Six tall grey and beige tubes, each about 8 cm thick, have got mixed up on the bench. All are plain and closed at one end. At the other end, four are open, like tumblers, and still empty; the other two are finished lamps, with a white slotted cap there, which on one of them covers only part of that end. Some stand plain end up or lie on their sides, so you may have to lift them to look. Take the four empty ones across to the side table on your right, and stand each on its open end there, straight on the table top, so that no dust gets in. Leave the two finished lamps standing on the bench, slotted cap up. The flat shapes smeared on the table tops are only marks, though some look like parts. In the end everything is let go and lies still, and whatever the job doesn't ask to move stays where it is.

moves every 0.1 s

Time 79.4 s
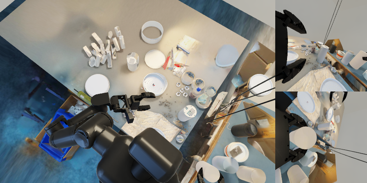C573 R598766219518557580598493483079e535679121 L527765316595529512478589461105e401723262

R523509479494509506490
R524510479496507504490
R523513479496507504490
R522516480498503502490
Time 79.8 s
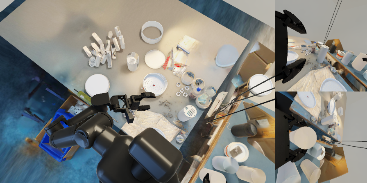C573 R608772209522565573596500470079e538679121 L527765316595529512478589461105e401723262

R522519482
R521521482
R512511491
R508511495
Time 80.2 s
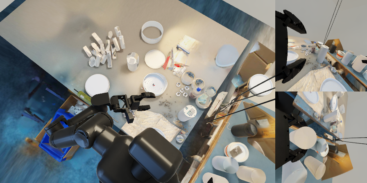C573 R614779203523565573595500470079e542684121 L527765316595529512478589461105e401723262

R507514496
R507516495
R505510498
R503508499
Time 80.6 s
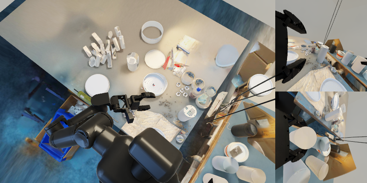C573 R617784201523565573595500470079e544688122 L527765316595529512478589461105e401723262

R502508500
R502508500
R502506501
R501504501
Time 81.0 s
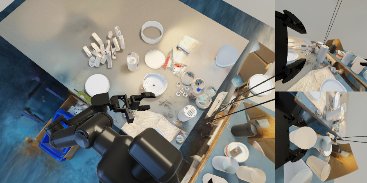C573 R617787200523565573595500470079e545690123 L527765316595529512478589461105e401723262

R501504501
R501504501
R501505501
R500504501
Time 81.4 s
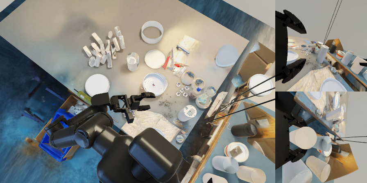C573 R618788201523564573595500470079e545692123 L527765316595529512478589461105e401723262

R499504499
R499504498
R499504498
R499504497
R499504497
R499504497
R499504497
R499504497
R498504497499500500528
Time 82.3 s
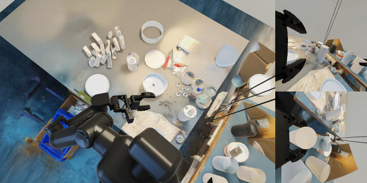C573 R618789201523564574596500470081e545692123 L527765316595529512478589461105e401723262

R498503497499500500528
R500501498499500500523
R500500499500500500511
R499490498
